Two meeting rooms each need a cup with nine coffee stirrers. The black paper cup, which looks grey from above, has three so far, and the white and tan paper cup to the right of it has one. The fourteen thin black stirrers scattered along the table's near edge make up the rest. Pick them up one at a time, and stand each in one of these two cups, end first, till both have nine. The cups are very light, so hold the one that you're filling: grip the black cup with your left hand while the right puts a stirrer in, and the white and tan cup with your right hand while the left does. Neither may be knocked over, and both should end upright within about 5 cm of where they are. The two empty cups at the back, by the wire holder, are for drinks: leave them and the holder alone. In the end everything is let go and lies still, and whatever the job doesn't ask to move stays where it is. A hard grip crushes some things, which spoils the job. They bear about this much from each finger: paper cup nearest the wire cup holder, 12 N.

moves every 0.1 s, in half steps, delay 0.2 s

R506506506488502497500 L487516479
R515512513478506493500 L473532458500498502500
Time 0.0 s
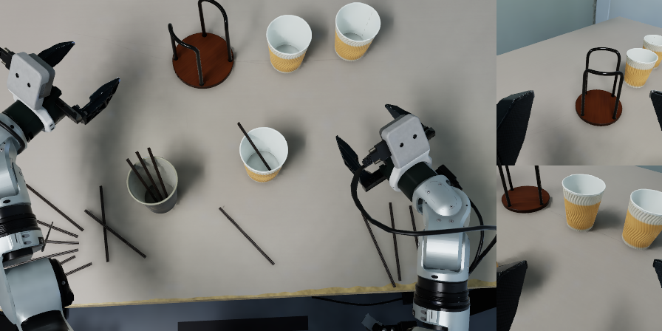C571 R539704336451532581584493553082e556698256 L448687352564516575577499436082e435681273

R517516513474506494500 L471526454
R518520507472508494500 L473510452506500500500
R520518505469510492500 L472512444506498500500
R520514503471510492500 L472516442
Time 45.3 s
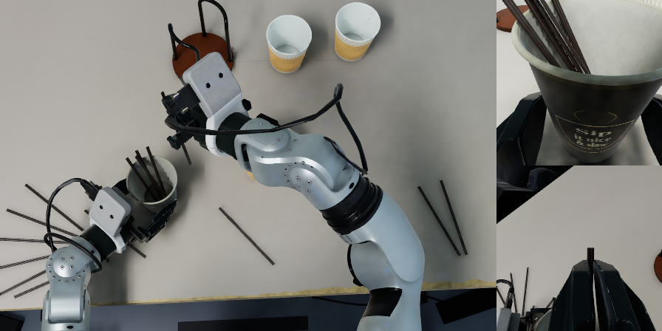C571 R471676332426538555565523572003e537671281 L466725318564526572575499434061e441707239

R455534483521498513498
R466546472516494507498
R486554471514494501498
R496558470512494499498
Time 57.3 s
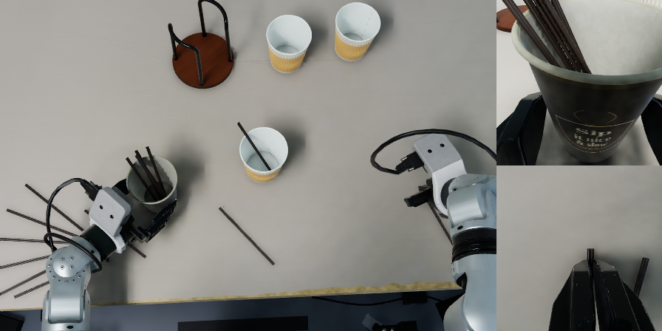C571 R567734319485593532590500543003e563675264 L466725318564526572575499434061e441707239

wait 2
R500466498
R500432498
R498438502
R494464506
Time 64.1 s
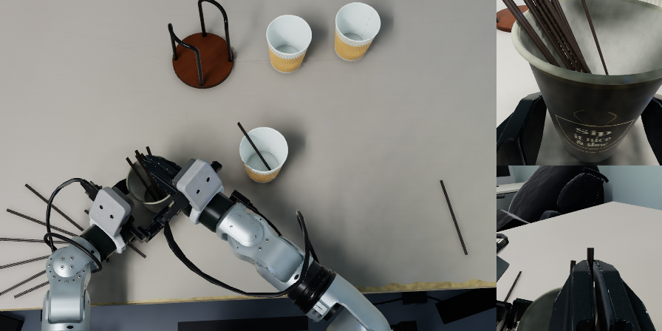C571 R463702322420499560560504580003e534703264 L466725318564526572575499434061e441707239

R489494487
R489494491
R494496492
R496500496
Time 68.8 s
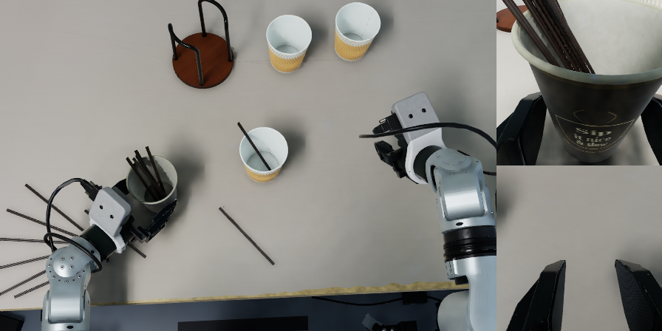C571 R552719334469576558591505541032e563676265 L466725318564526572575499434061e441707239

R578518463481520489500
R558514470486516493500
R554510473488514493500
R549502477492512493500
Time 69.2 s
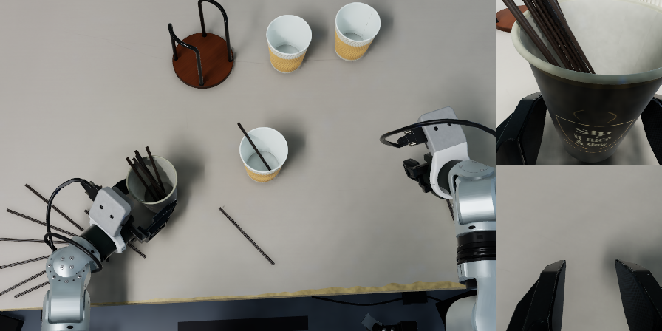C571 R563724327480584550595504532032e564675263 L466725318564526572575499434061e441707239

R549504475490514493500
R543504477492512495500
R537504480494512494500
R533500484496510496500
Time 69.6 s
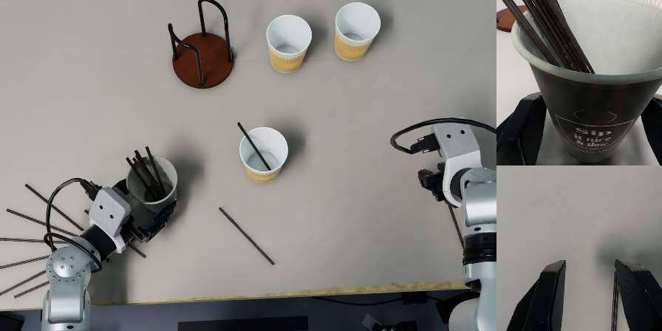C571 R569725324485588546596502528032e565675263 L466725318564526572575499434061e441707239

R531500486496510496500
R531498488496510496500
R533498486496510496500
R529496488496508496500
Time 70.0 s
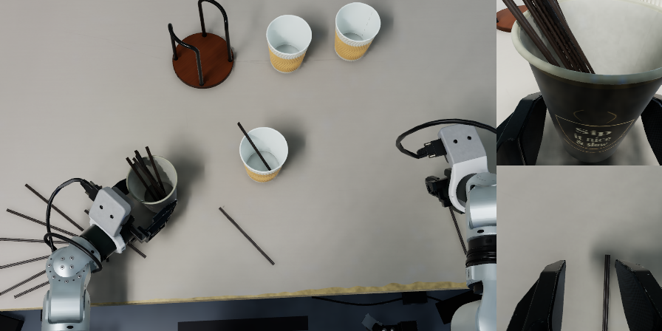C571 R572727321487589543597501525032e565674262 L466725318564526572575499434061e441707239

R526494492498508496500
R520494495500506498500
R516492497
R514492499
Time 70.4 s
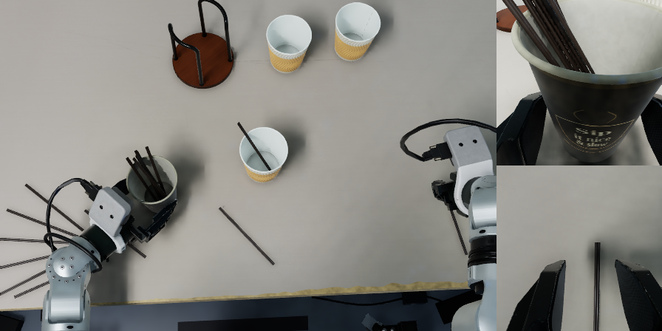C571 R574728320490591541597501523032e565674262 L466725318564526572575499434061e441707239

R514492499
R516492497500506498500
R512494499
R508494499
R506496500
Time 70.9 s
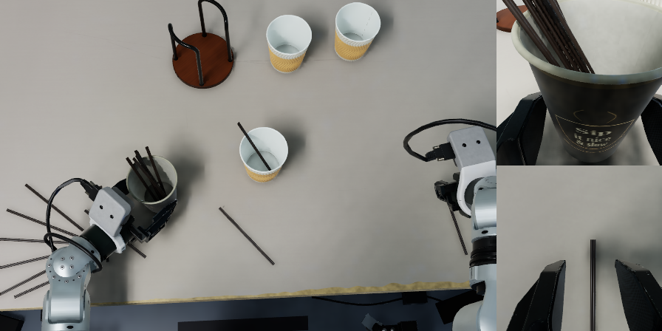C571 R575727319490591541597501522032e565674262 L466725318564526572575499434061e441707239

hold
hold
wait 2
R498512506502500500489
R499520510502500500489
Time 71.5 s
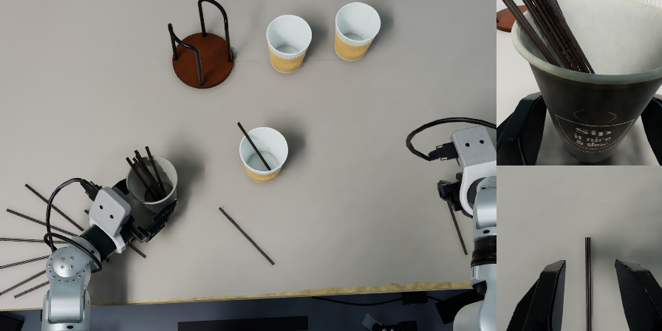C571 R576727319491591541598500521032e565674262 L466725318564526572575499434061e441707239

R499526510502500500493
R502522504
R502518502
R502520498
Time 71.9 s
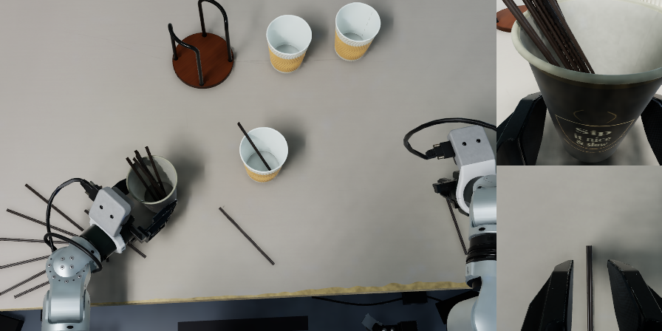C571 R576729321491590543598500521022e564675263 L466725318564526572575499434061e441707239

R498522498
R498524496
R500526496
R500520496
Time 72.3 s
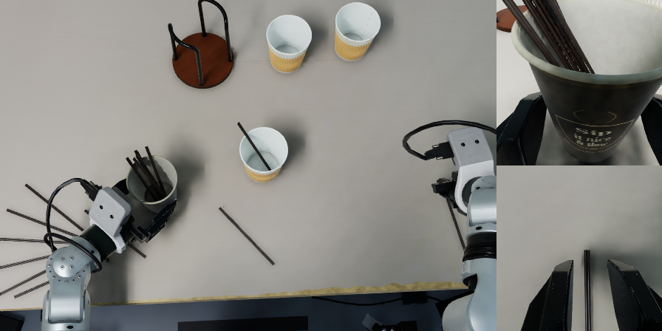C571 R576731321491590543598500521022e563676264 L466725318564526572575499434061e441707239

R500514496
R500508496
R500506498
R500506496
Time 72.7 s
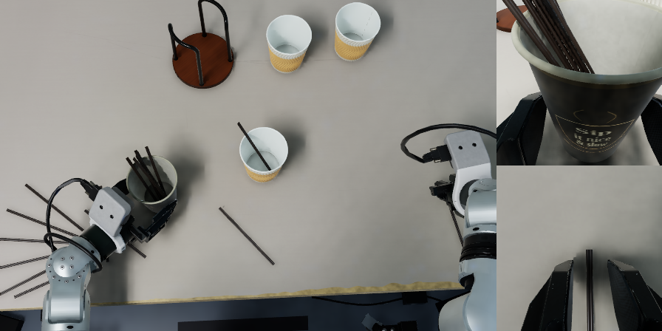C571 R576733321491590543598500521022e563677264 L466725318564526572575499434061e441707239

R498506498
R498504498
R500504498
hold
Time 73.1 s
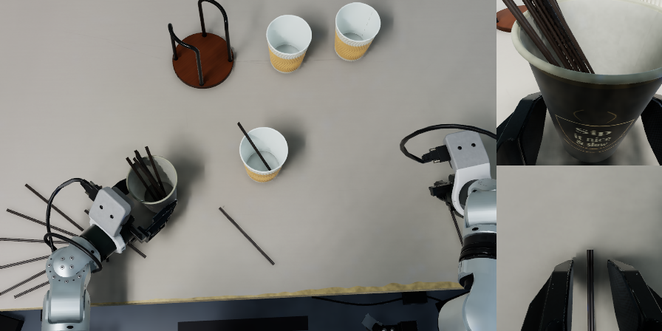C571 R576734321491590542598500521022e563678264 L466725318564526572575499434061e441707239

hold
hold
R500504498498500500479
R500506498498500500479
R502506498498500500491
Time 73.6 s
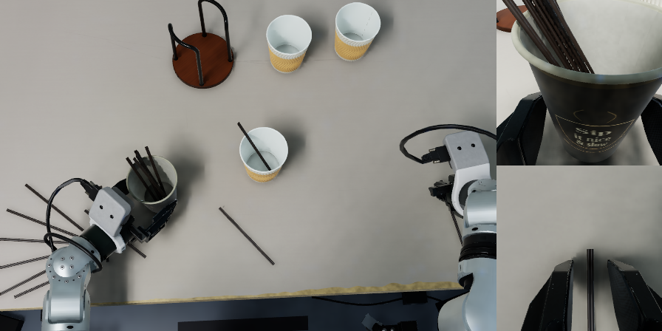C571 R575734321491590542598500521016e563678264 L466725318564526572575499434061e441707239

R500506498
R500468498
R500432498
R498438498
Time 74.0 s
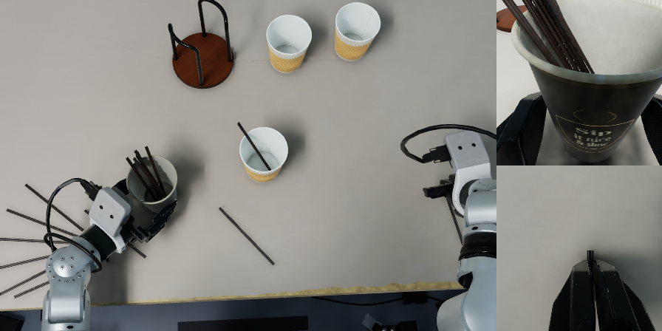C571 R576734321490590542598500521003e563677264 L466725318564526572575499434061e441707239

R492466503
R492492501
R498494502
R496494504
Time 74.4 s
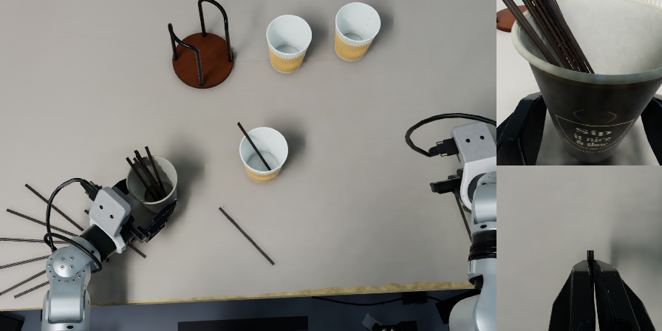C571 R576726320492591541598499521003e564673263 L466725318564526572575499434061e441707239

R498494504
R498494504
R498494502
R500496502
hold
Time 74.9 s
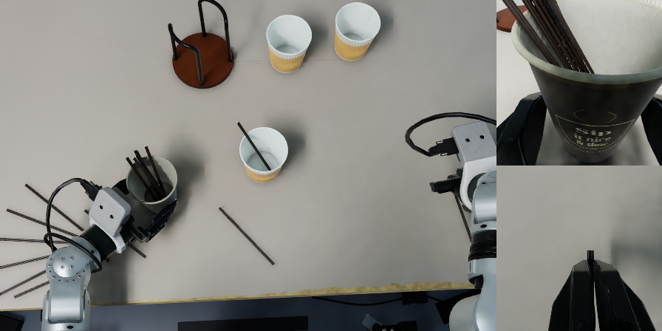C571 R576726321491591541598500521003e564673263 L466725318564526572575499434061e441707239

hold
hold
hold
R468474526510494507498
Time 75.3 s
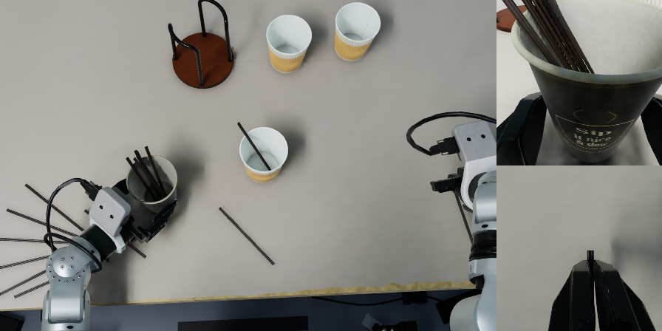C571 R576725321491591542598500521003e564673264 L466725318564526572575499434061e441707239

R437446552521488515498
R410428568529484522498
R402426566530482524498
R400426560530482524498
R395424559532482524498
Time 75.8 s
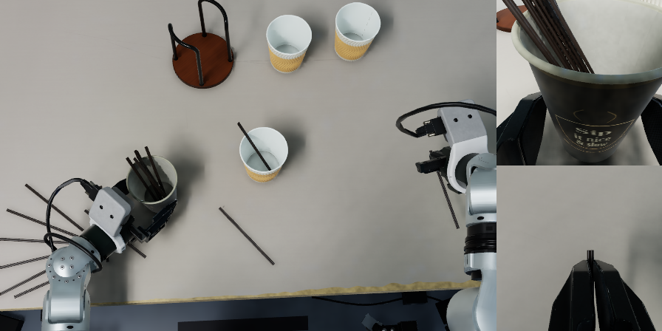C571 R566717329480584551596505528003e563672265 L466725318564526572575499434061e441707239

R393424553532480524498
R389420549532480524498
R387416545534480524498
R384416539532480526498
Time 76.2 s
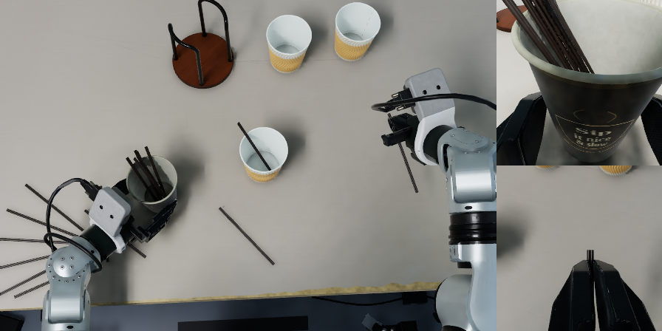C571 R548705339463570561591512540003e560671269 L466725318564526572575499434061e441707239

R384414531532480526498
R383412525532480526498
R397424517529482522498
R409434512525484520498
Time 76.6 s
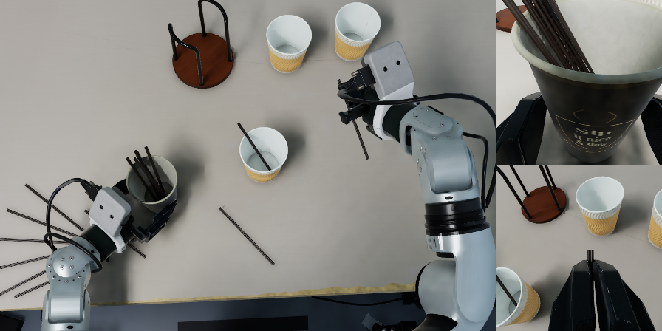C571 R529692346447552567583517552003e556672272 L466725318564526572575499434061e441707239

R418440507523486519498
R440456504517490513498
R438460500517490513498
R430462496517488515498
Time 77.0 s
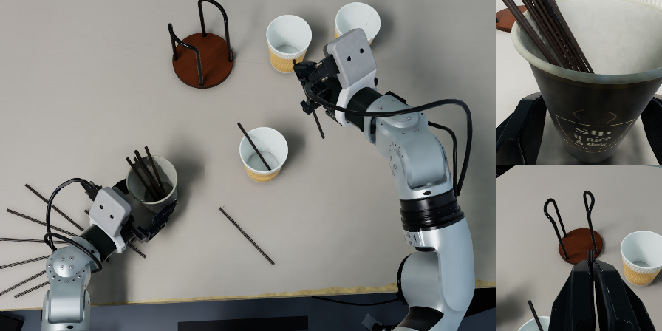C571 R514683348437537568577518562003e552673275 L466725318564526572575499434061e441707239

R411458494519484519498
R437470494513490513498
R437476490511490513498
R431478486513490515498
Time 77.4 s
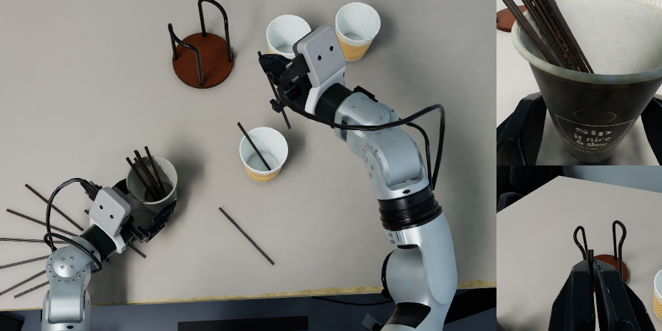C571 R502678348430526566571518568003e548675277 L466725318564526572575499434061e441707239

R413478481515486517498e458532507
R439480486513490513498
R443480484513492511498
R438482478513492513498
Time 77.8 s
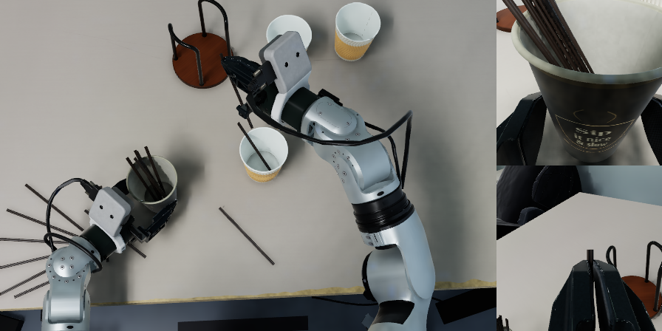C571 R489676346424516563565520574003e543679278 L466725318564526572575499434061e441707239

R418482469513490517498
R440484478513492511498
R442488472513492511498
R436494464513490511498
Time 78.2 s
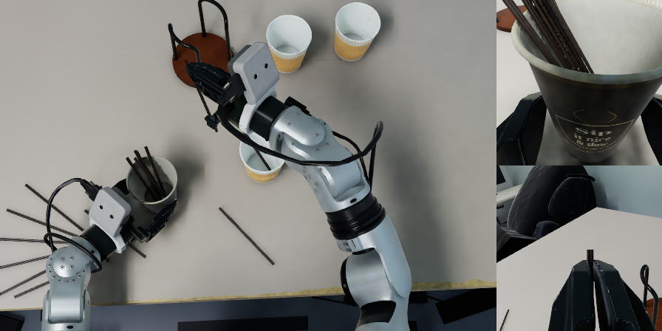C571 R479674342420506560560521577003e537683278 L466725318564526572575499434061e441707239

R421496453513488515498
R444492465511492511498
R449506461510494507498
R451522455510492507498
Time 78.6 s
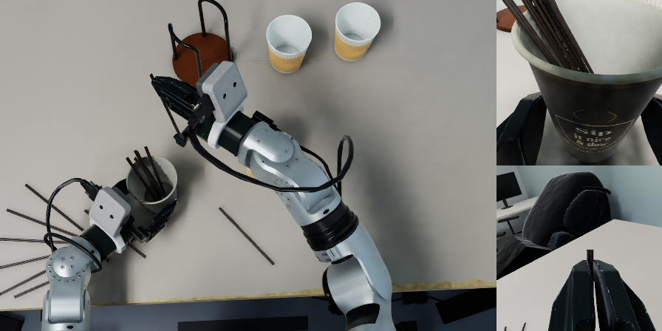C571 R468674337417498556554521581003e532688276 L466725318564526572575499434061e441707239

R438532442513490509498
R457516459510492507498
R478528463512496501498
R492548464512496497498
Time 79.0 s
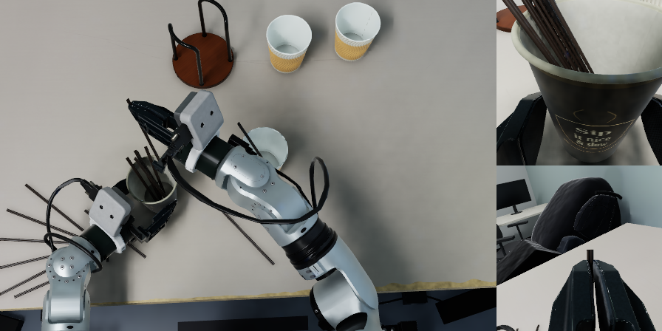C571 R461680331416492553551520584003e529694273 L466725318564526572575499434061e441707239

R493562460512496495498
R492540468512496497498
R494532472512496497498
R496532476510498495498
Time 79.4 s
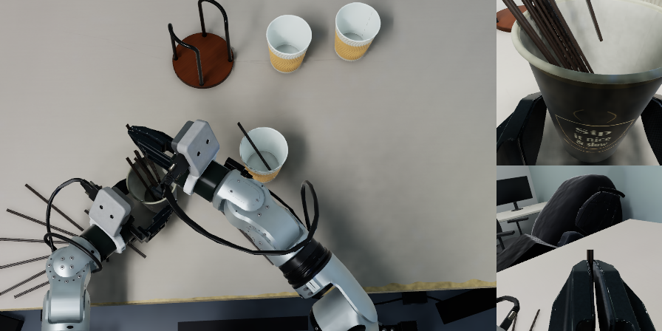C571 R460689327415491553551515585003e530699269 L466725318564526572575499434061e441707239

R496532476508498496498
R497526478508498497498
R497520480506498500498
R495516482
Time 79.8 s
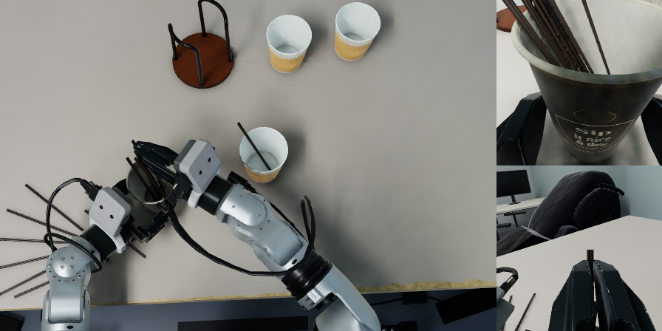C571 R461695324415492553552509585003e531701266 L466725318564526572575499434061e441707239

R495512484504498500498
R495512484
R493512484504496500498
R495512484
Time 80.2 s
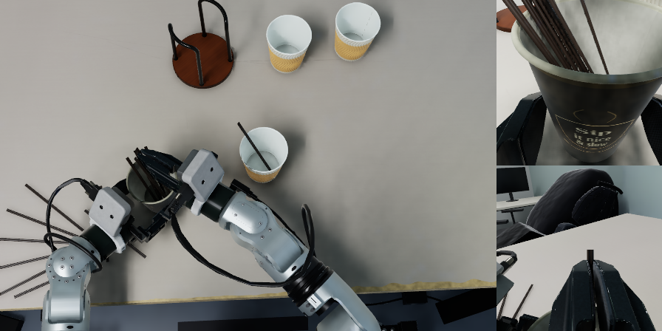C571 R462699323416492553553507585003e531703264 L466725318564526572575499434061e441707239

R493508486
R491500487
R491498489
R491496489
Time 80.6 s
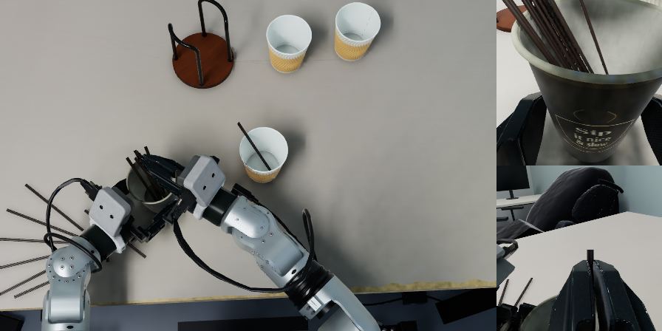C571 R462701322415492553553505585003e532704263 L466725318564526572575499434061e441707239

R491496489
R491496489
R491494491
R494494494
R498498496
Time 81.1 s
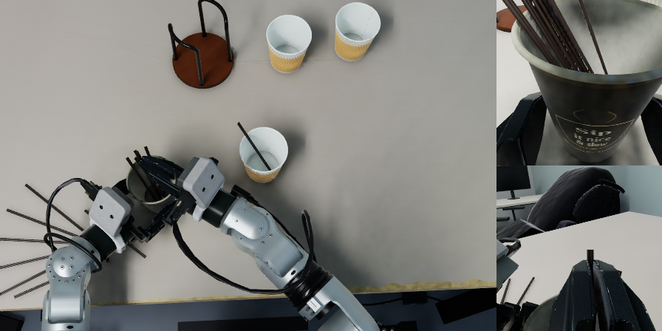C571 R462702321415492552552506585003e532704263 L466725318564526572575499434061e441707239

hold
hold
hold
hold
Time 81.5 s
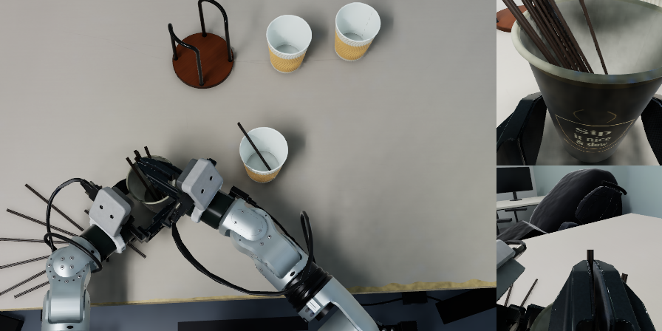C571 R461701321415491551551506586003e531704263 L466725318564526572575499434061e441707239

R500500500502502500530
R500500500502502498530
R500500500500500500522
R500500500500500500505
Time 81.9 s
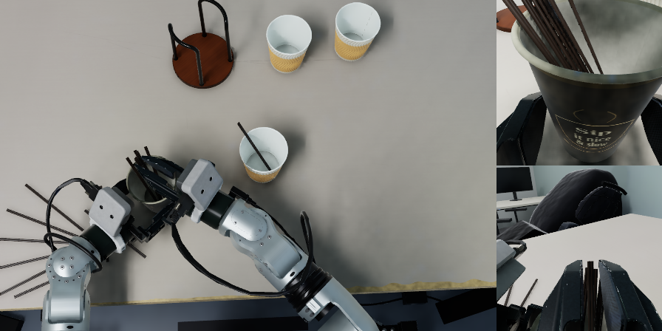C571 R461701320415491551551505586019e531704263 L466725318564526572575499434061e441707239

hold
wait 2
R504486498512492493500
R506470494525484488500
R507460488537478484500
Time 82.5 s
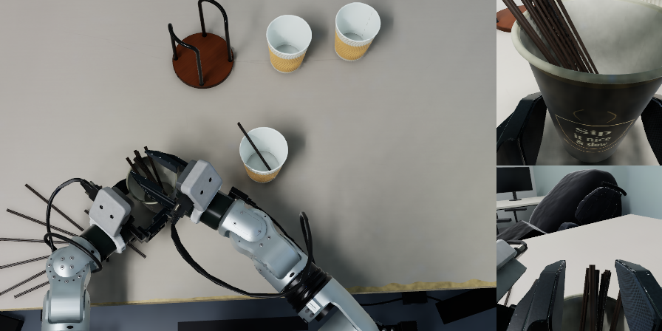C571 R461701320415491551551504586032e532704263 L466725318564526572575499434061e441707239

R507458480539474484500
R509466477537474482500
R511472477537476482500
R512480475537476480500
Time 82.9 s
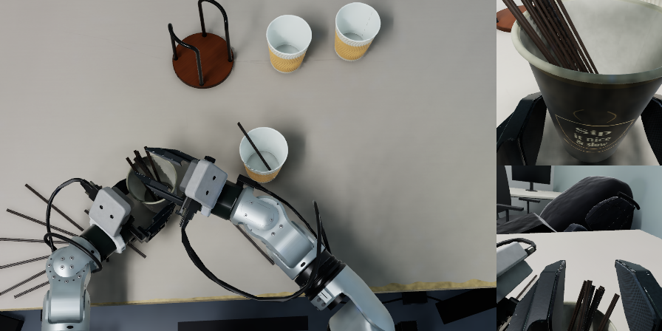C571 R463696319408491538539483590032e536700266 L466725318564526572575499434061e441707239

R514486475537476480500
R516494473535474478500
R516500473533474476500
R520508475532476474500
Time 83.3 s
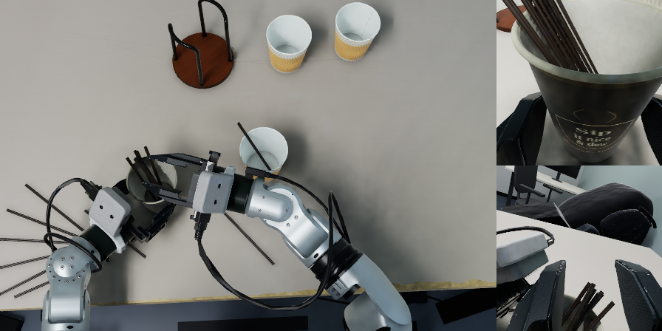C571 R465694314403498523522460589032e540697268 L466725318564526572575499434061e441707239

R520510475532476474500
R520512475533476476500
R520514475531476476500
R520516475530476474500
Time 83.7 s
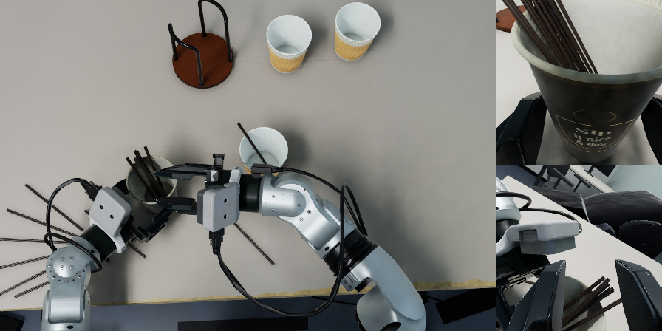C571 R468696309401510508500442582032e543693270 L466725318564526572575499434061e441707239

R520518475530476474500
R523520477530476474500
R523520477530476474500
R525522480530476474500
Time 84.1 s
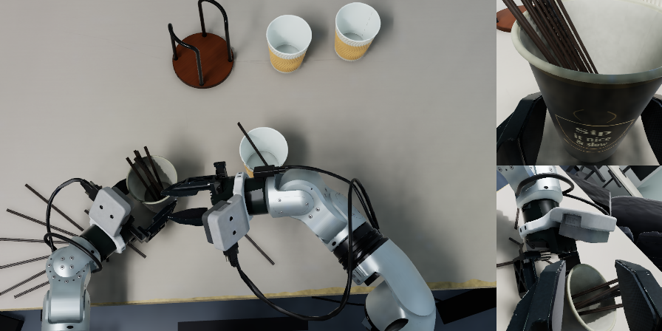C571 R471699303403525495478431569032e545690271 L466725318564526572575499434061e441707239

R525522480528474474500
R525522480528474474500
R527524484528476474500
R527524486528474474500
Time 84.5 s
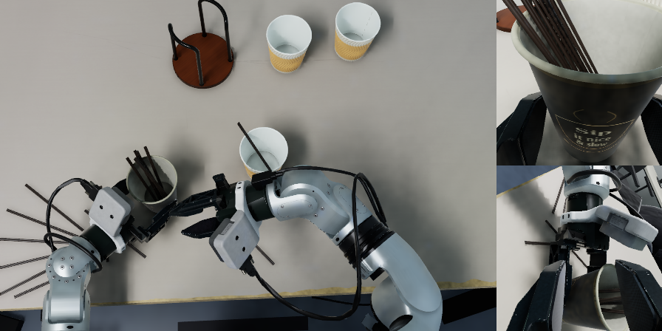C571 R475704298411542485457425551032e546687273 L466725318564526572575499434061e441707239

R527522484528474474500
R529522488528474474500
R531524490528474474500
R532522492528472474500
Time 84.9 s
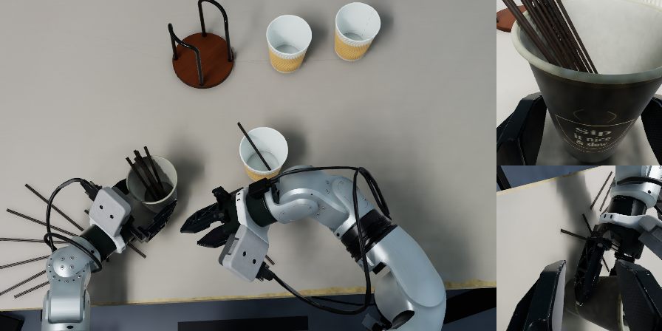C571 R479709295422559480438427530032e547685274 L466725318564526572575499434061e441707239

R534522494526474474500
R536522496526474474500
R534522498526474474500
R534520500526472474500
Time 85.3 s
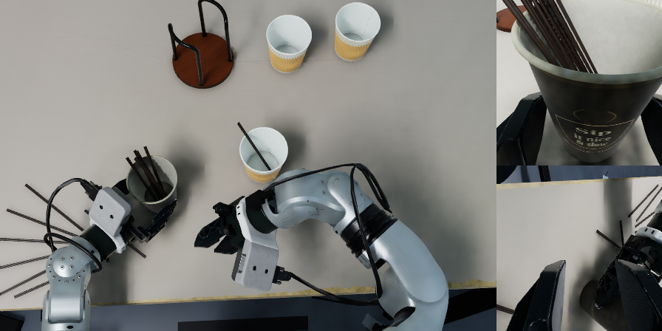C571 R484714292436574478424436506032e547682275 L466725318564526572575499434061e441707239

R536520502526472474500
R536520502524472474500
R536520504524472474500
R536518506524472472500
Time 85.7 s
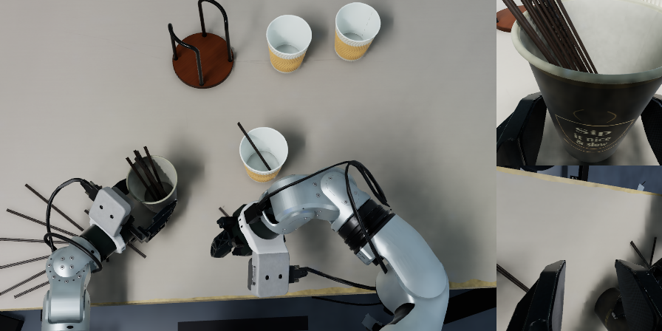C571 R490718291453586480415449483032e546680276 L466725318564526572575499434061e441707239

R537518508524470472500
R537516510524470472500
R537516512524470474500
R525508510517482483500
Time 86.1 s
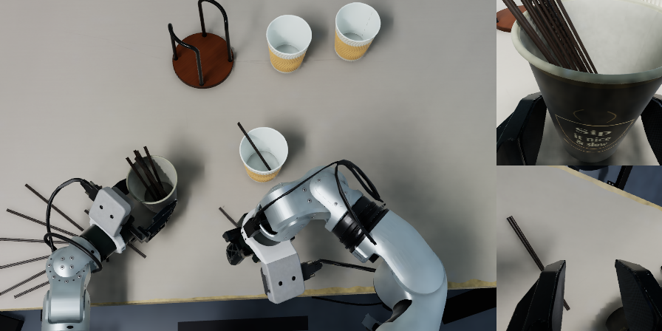C571 R497722291471595485414468461032e545678277 L466725318564526572575499434061e441707239

R521506511515484485500
R521506513513484485500
R523506513513484485500
R515502511509490489500
